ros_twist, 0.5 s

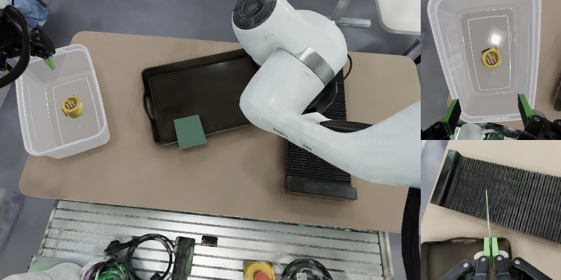R 570 -164 180, 28 -41 -87, -93 -32 -15, 2. L 503 468 218, 0 0 -100, 45 -89 0, 83. Camera 149 2 762, 37 4 -93, 11 -99 0

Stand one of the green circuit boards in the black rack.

right_twist: {linear: {x: 0.051, y: -0.086, z: -0.034}, angular: {x: -0.74, y: 0.13, z: -0.58}}
right_gripper: {position: 0.000}
left_twist: {linear: {x: 0.000, y: 0.000, z: 0.000}, angular: {x: 0.00, y: 0.00, z: 0.00}}
left_gripper: {position: 0.083}
